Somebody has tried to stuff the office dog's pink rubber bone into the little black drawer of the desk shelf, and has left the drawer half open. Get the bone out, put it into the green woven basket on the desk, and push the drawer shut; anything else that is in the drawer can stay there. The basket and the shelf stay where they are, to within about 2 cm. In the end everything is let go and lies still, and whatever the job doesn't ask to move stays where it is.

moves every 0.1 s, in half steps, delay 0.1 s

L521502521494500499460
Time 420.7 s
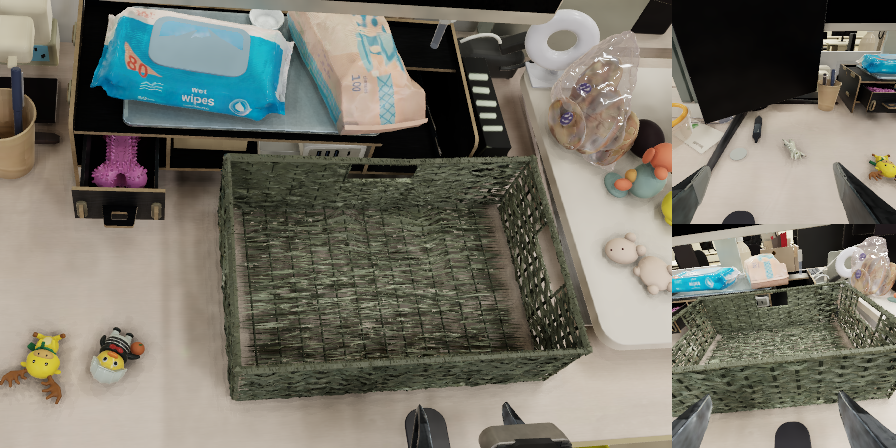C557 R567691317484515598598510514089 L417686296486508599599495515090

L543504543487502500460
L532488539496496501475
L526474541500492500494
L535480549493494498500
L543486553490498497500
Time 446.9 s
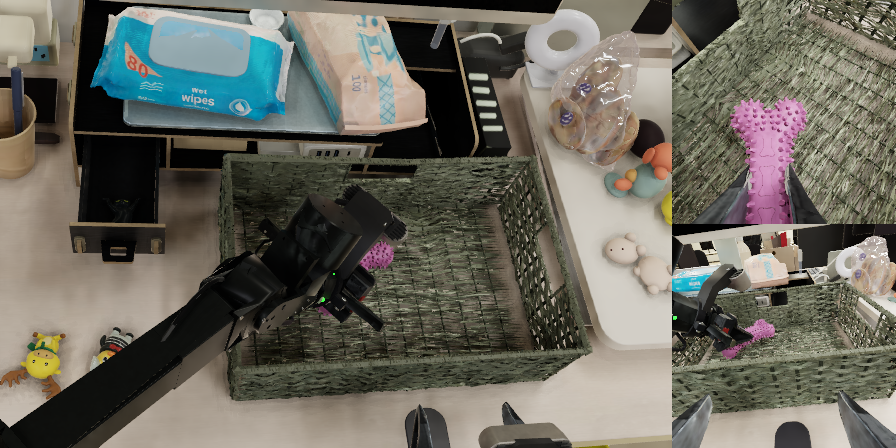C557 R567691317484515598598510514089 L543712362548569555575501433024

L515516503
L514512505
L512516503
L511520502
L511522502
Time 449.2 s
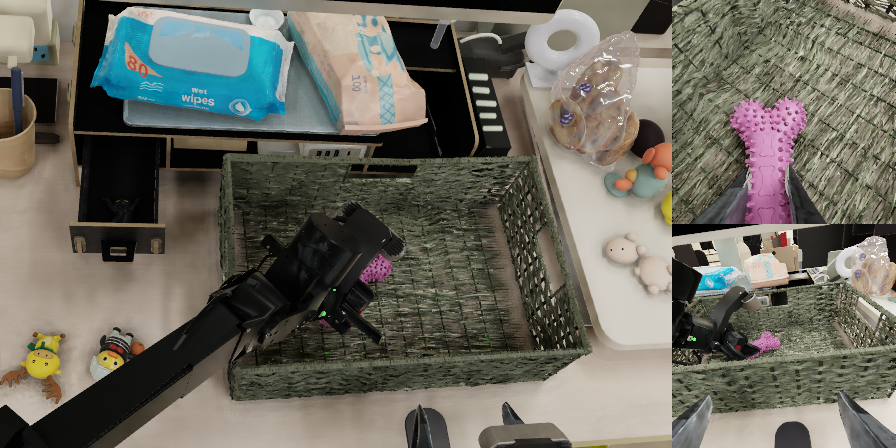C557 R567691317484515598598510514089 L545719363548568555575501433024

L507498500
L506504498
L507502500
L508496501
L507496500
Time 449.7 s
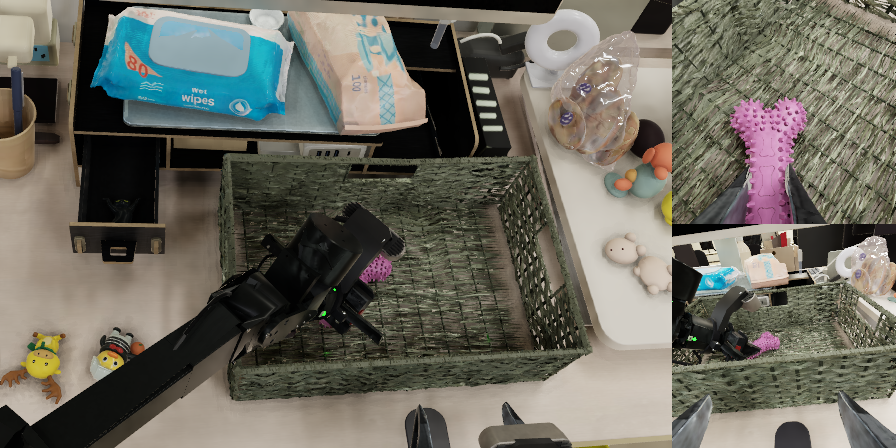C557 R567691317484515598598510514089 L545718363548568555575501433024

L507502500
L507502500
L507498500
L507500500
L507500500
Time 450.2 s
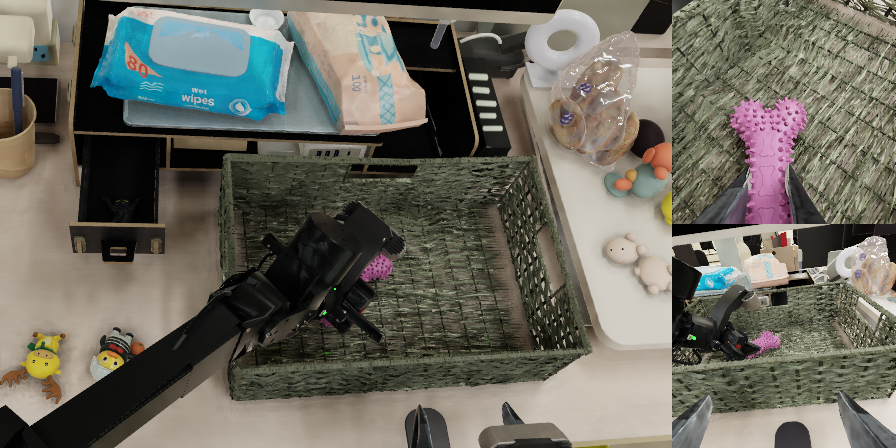C557 R567691317484515598598510514089 L545718363548568555575501433024

L507500500500500497527
L507502500500500497527
L507502500499500496520
L507502500
L506502498
L506502498
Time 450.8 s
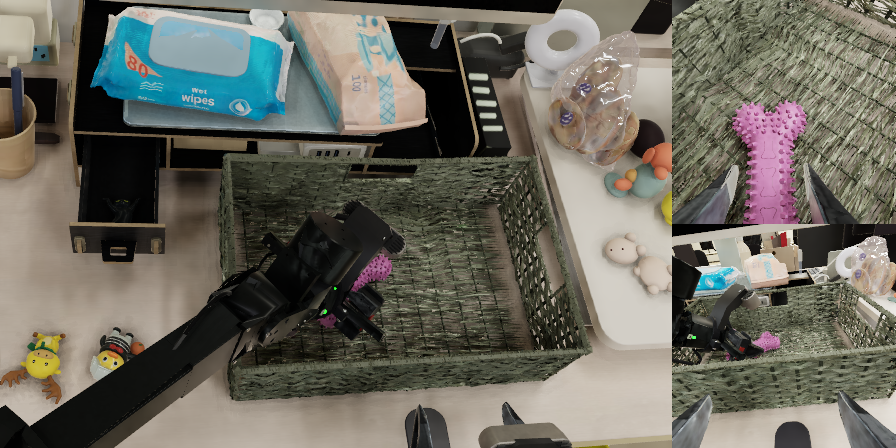C557 R567691317484515598598510514089 L545719363548568555575501434049

L506500498
L502466496
L498438491
L485410487
L474400482
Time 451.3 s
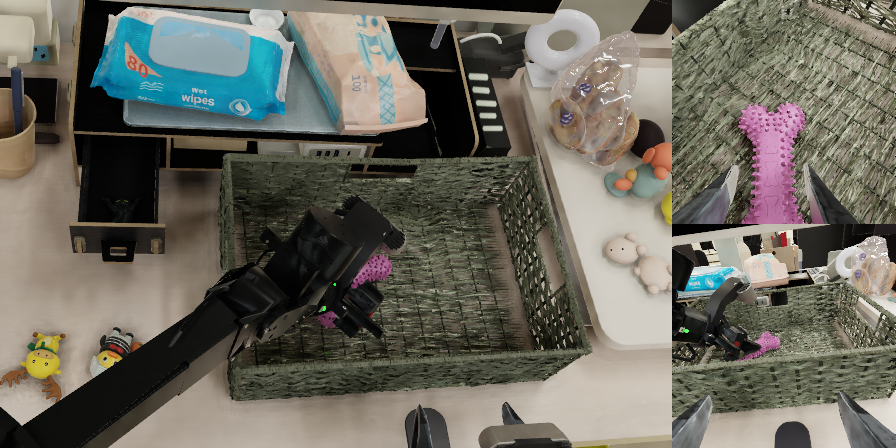C557 R567691317484515598598510514089 L543710362548567556575501434049

L453406481500494497500
L436414479502488499500
L432434484503478498500
L434450493506472495500
L441466495506472495500
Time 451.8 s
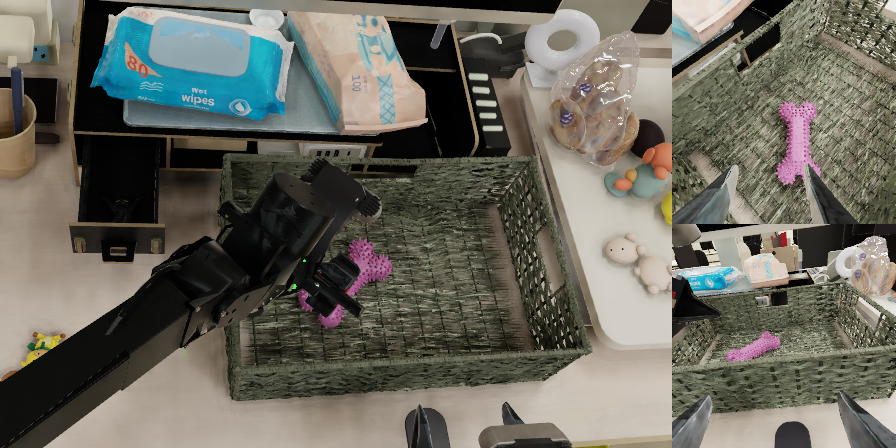C557 R567691317484515598598510514089 L528691358541566562582502443049

L441476492506472495500
L437478493508468494500
L446482498507472492500
L444488500507472492500
L435494497508470494500
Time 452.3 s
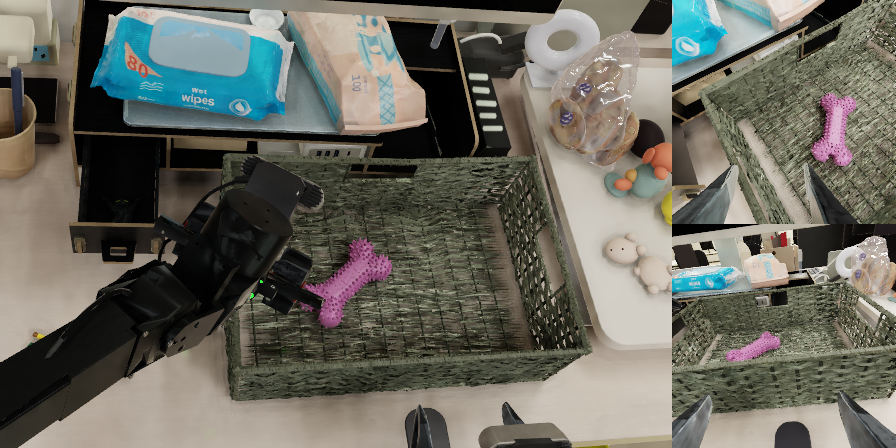C557 R567691317484515598598510514089 L514687354528563572593503462049

L446494498506474495500
L446494501508472494500
L436500499508468494500
L446502498506474495500
L446508501506474495500
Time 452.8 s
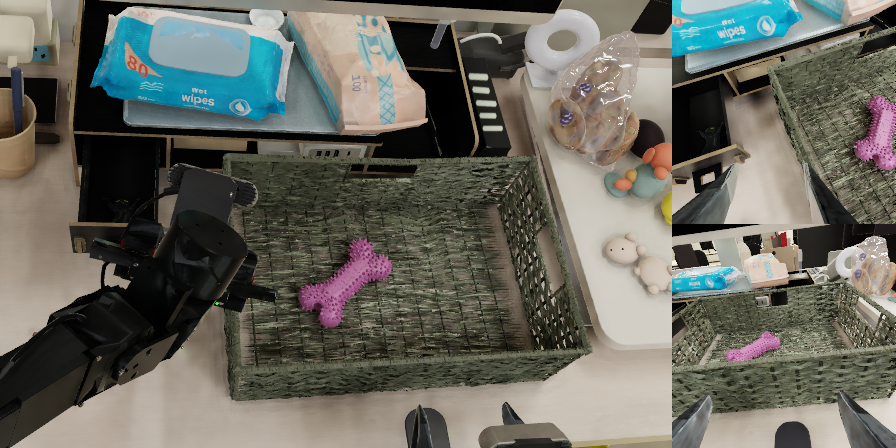C557 R567691317484515598598510514089 L498687353510560580599504484049

L436514501508472494500
L438516502508472497500
L446524508508474497500
L454532510506478495500
L462534509506482495500
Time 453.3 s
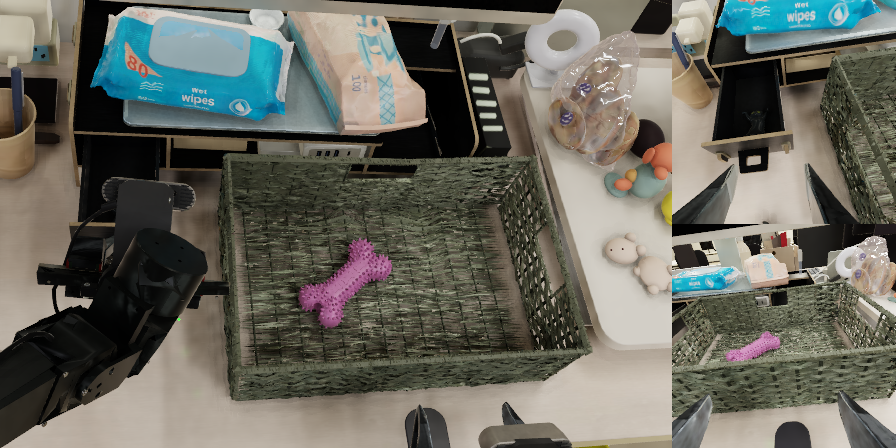C557 R567691317484515598598510514089 L484692353495556583600503504049

L472528509506486495500
L483526511505492496500
L490528510
L494528509
L498526507
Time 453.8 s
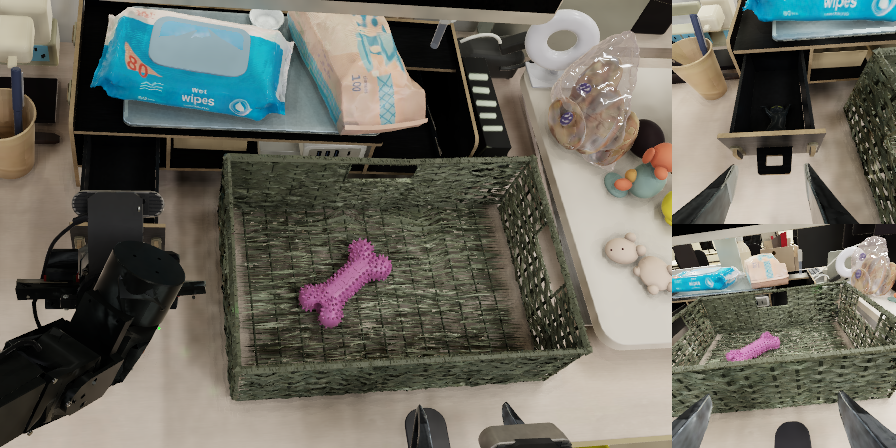C557 R567691317484515598598510514089 L480697355491554584599501510049

L500524507
L500524507
L499524506
L501524504
L504518505
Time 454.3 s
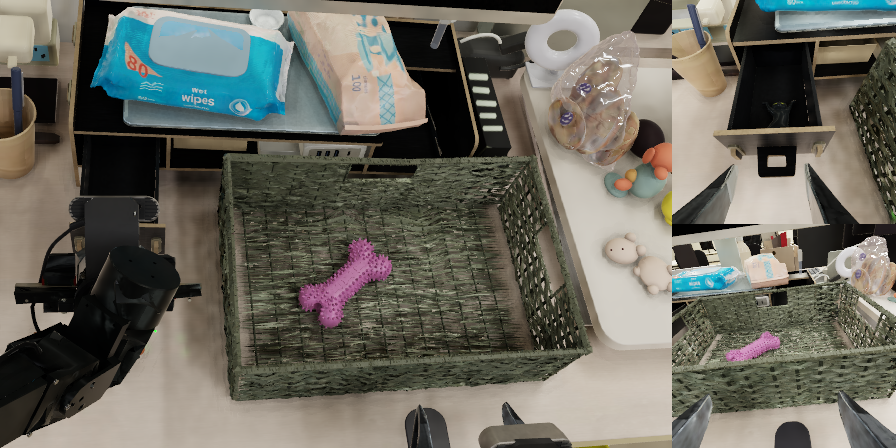C557 R567691317484515598598510514089 L479700356491554584599501511049

L505514504
L506510501
L506510501
L506510501
L506510501
L506510501
L504510502
L504510502
L504510502
L503508500
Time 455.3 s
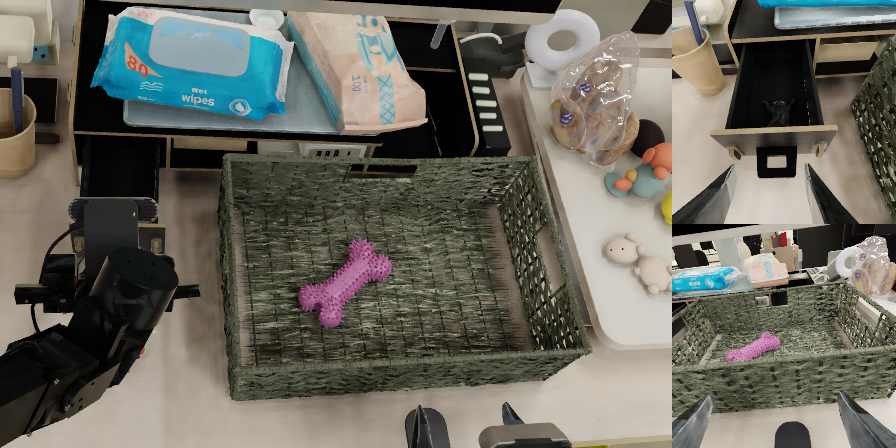C557 R567691317484515598598510514089 L479701356491554584599501510049

L503508500
L503508500
L503508500
L503506500
L504506502
L504506502
L504506502
L504506502
L504506502
L503504500
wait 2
L499510518
L498518537
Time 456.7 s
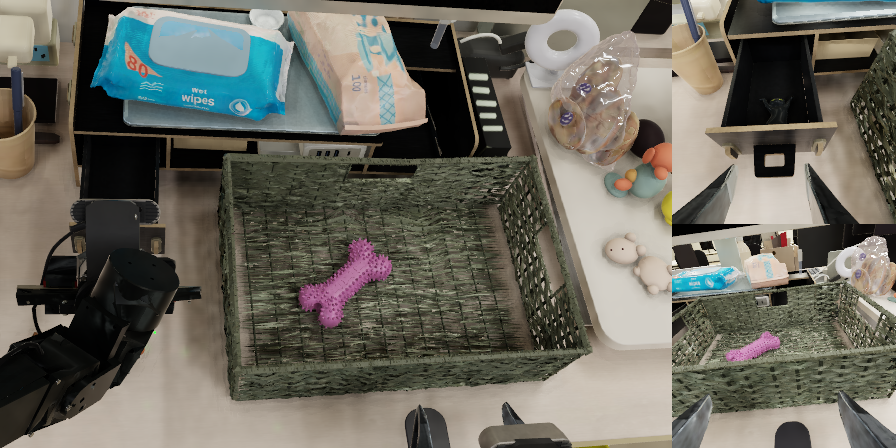C557 R567691317484515598598510514089 L479703357492554584600501510049

L494516555
L494506562
L494500568
L492500569
L492500569
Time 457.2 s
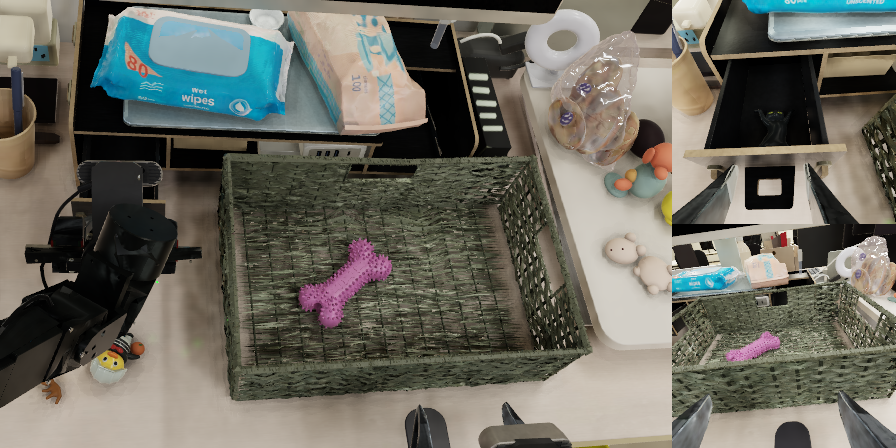C557 R567691317484515598598510514089 L478705372491554584599500510049

L491500564
L494502542
L495502534
L495502534
L495502534
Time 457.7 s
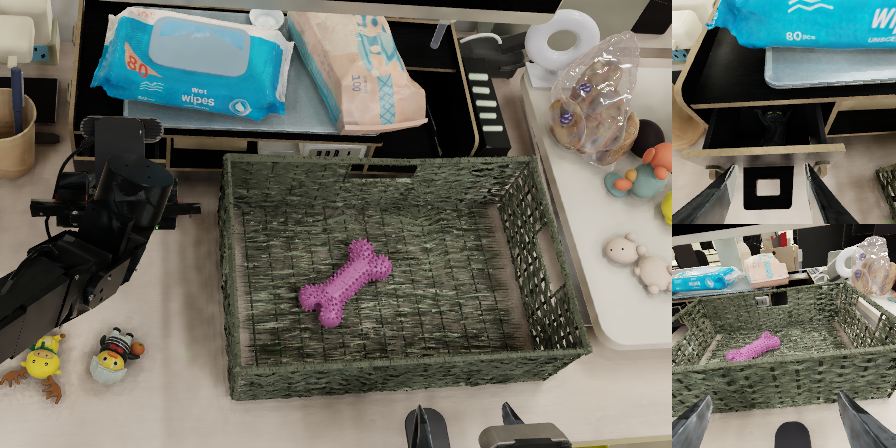C557 R567691317484515598598510514089 L477705383492554584600500510049

L495502526
L496502521
L497502515
L497502515
L497502515
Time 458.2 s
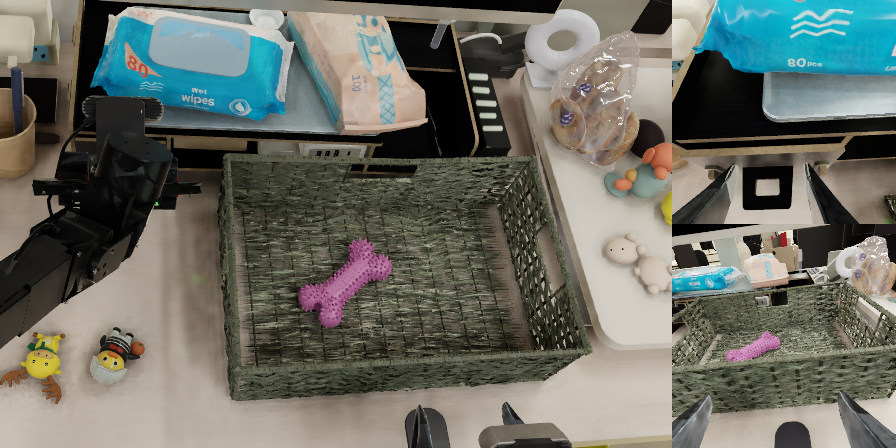C557 R567691317484515598598510514089 L476705389492554584600500510049

L497502515
L497502515
L496502508
L496500505
L496498505
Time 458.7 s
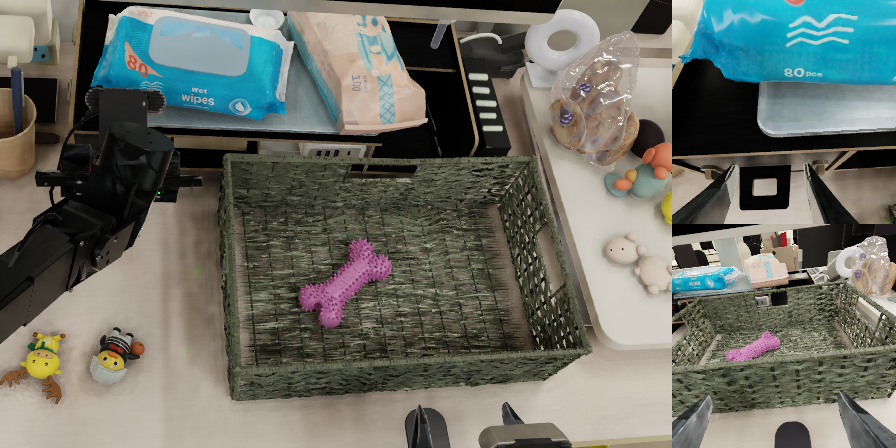C557 R567691317484515598598510514089 L477706391492555583600501509049

L495498506
L495498506
L496498505
L495498506
L495498506
L495498506
L495498506
L495498506
L496498505
L495498504
L495496504
L494480482
L494462459
L496442435
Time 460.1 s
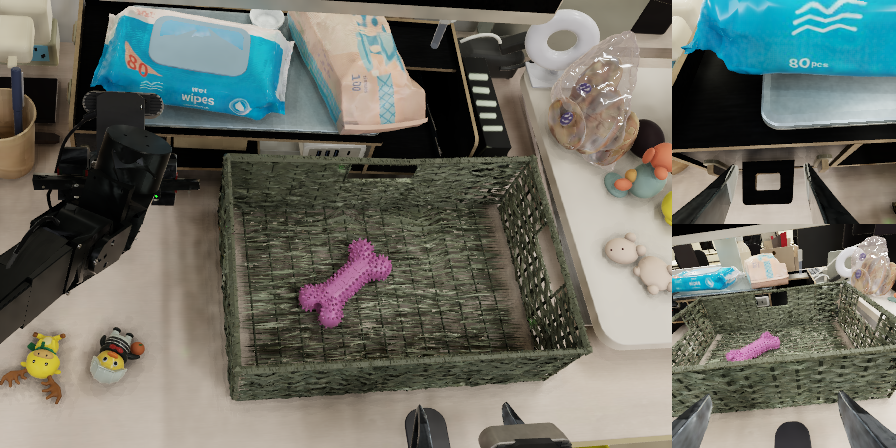C557 R567691317484515598598510514089 L474706388491557582600502509049

L500424424
L502430423
L499442426
L498468454
L497486480
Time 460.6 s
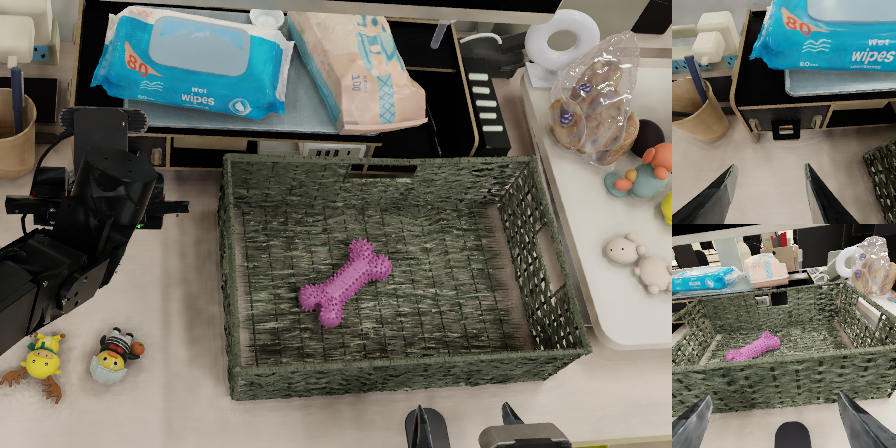C557 R567691317484515598598510514089 L474691373492554584600500509049

L497500490
L498500491
L498498491
L498498491
L498498491
L498498491
L500496493
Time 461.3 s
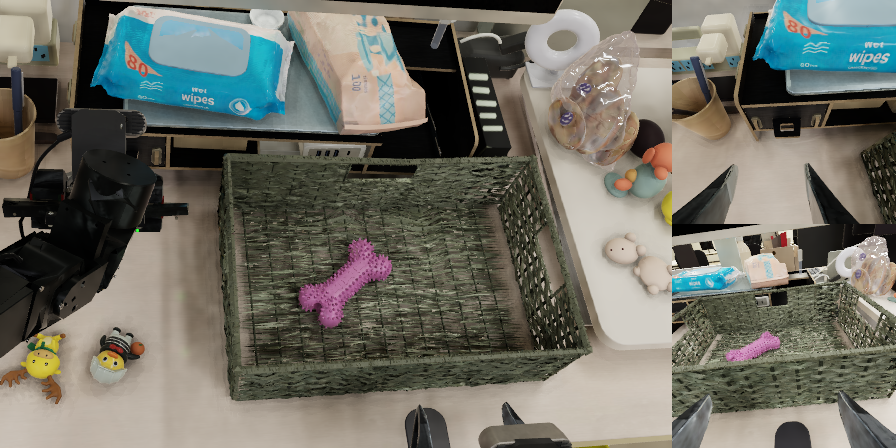C557 R567691317484515598598510514089 L474692373492554584600500510049

L501496494
L500498497
L500496497
L500496497
L500496497
L500496497
L500496497
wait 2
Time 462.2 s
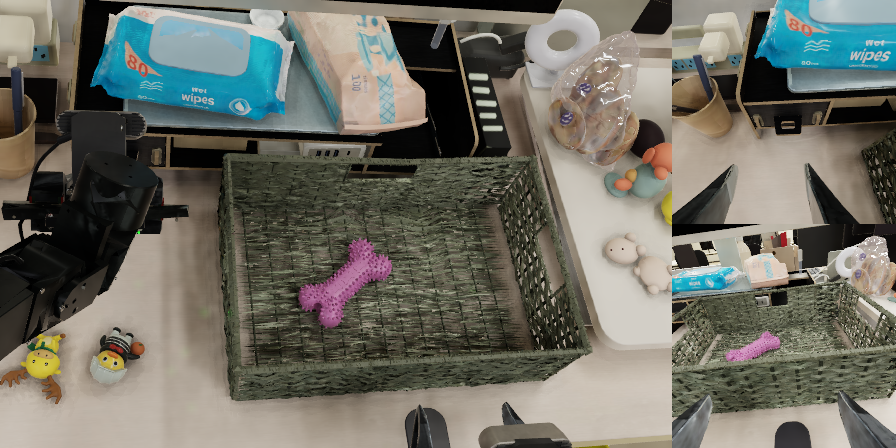C557 R567691317484515598598510514089 L474691372491554583599501510049

hold
hold
hold
hold
hold
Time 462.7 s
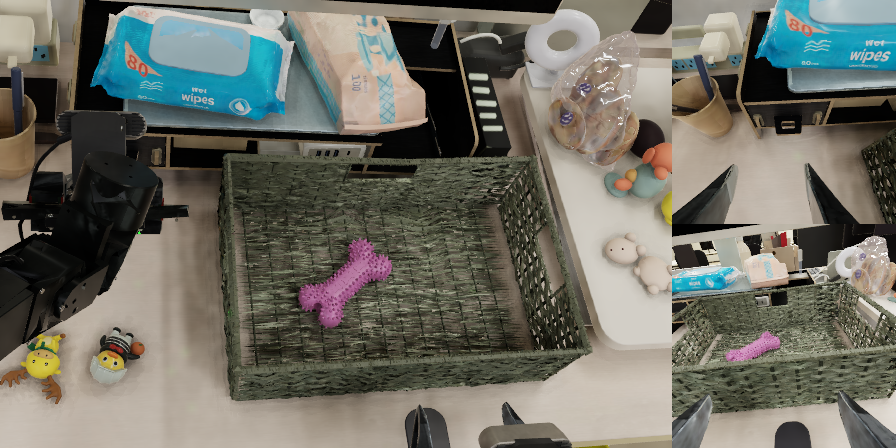C557 R567691317484515598598510514089 L474691372491554583599501510049

hold
hold
hold
hold
hold
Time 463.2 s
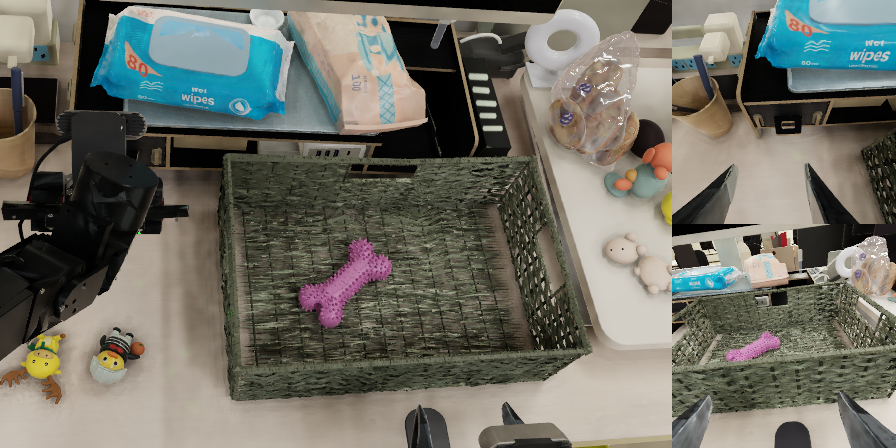C557 R567691317484515598598510514089 L474691372491554583599501510049

hold
hold
hold
hold
hold
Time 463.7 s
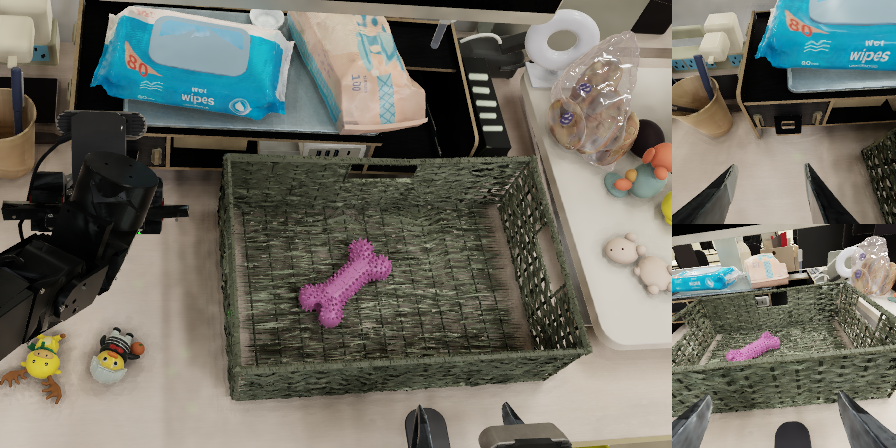C557 R567691317484515598598510514089 L474691372491554583599501510049

done
